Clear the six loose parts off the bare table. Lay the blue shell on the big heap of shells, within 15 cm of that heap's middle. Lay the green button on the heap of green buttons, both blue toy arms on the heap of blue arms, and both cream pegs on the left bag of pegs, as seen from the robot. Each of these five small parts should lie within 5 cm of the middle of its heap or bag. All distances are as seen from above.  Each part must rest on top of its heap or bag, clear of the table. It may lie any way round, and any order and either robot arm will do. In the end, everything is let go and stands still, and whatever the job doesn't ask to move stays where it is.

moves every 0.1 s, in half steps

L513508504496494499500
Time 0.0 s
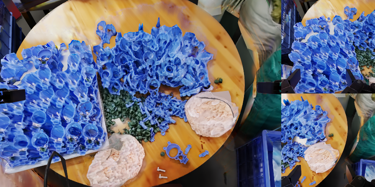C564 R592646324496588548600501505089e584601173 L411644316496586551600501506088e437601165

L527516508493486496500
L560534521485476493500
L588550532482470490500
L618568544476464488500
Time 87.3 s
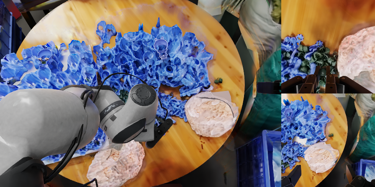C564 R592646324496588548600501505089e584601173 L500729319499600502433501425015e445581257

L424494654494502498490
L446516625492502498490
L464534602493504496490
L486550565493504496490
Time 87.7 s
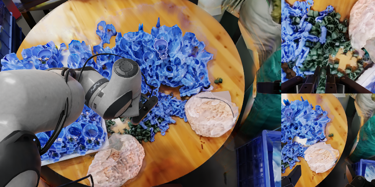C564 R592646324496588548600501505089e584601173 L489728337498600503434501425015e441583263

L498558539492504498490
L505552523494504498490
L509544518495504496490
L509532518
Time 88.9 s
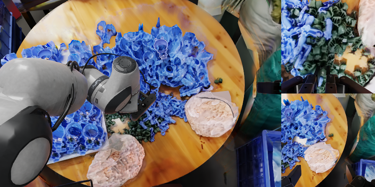C564 R592646324496588548600501505089e584601173 L489736341500600499433499426015e441588272

L499496497
L499496497
L499496497
L499496497
L499496497
L499496497
L499496497
L499496497
L499496497
L499496497
L499496497
L499496497
L499496497
L497498497
L497500495
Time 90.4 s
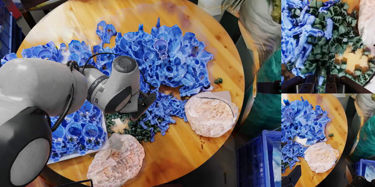C564 R592646324496588548600501505089e584601173 L489735342500600500433500426015e441588272

L497500495
hold
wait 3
L500502500
hold
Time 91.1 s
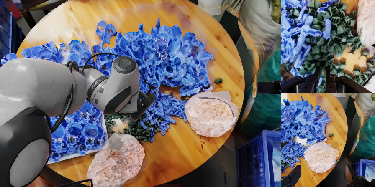C564 R592646324496588548600501505089e584601173 L489735341500600499433499426015e441588271

L500502500500500500521
L502502501500500500521
L502502501500500500521
L502502501500500500513
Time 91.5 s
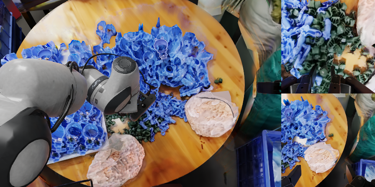C564 R592646324496588548600501505089e584601173 L489735341500600499433499426034e441588271

hold
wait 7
L502490501
L501476503
L499444502
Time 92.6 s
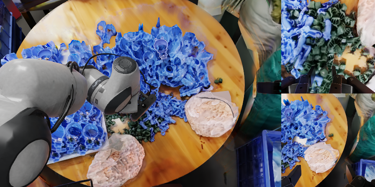C564 R592646324496588548600501505089e584601173 L489735341500600500432500426036e441587270

L497414501
L494386498
L494368494
L492378491497502503540
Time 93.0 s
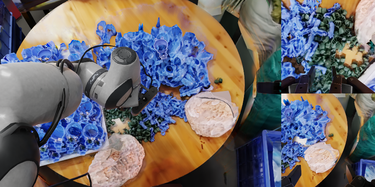C564 R592646324496588548600501505089e584601173 L490722342500600501433501425037e440583263

L493394489497502503540
L493432487496502501540
L495462488496502501540
L495484490494504498534
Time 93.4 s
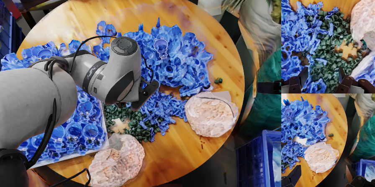C564 R592646324496588548600501505089e584601173 L489711342499600503434501425068e440579255

L497494489494504498525
L497496489492502498517
L497496489494502498508
L499494491
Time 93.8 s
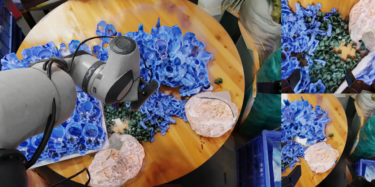C564 R592646324496588548600501505089e584601173 L489712341500600501433500426089e440579255

L499494496
L501494498
L500494500
L500496500
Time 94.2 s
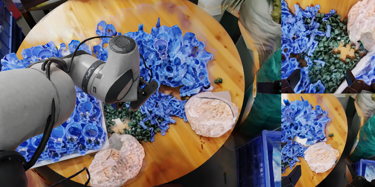C564 R592646324496588548600501505089e584601173 L489711341500600500433500426089e440579254

hold
hold
hold
hold
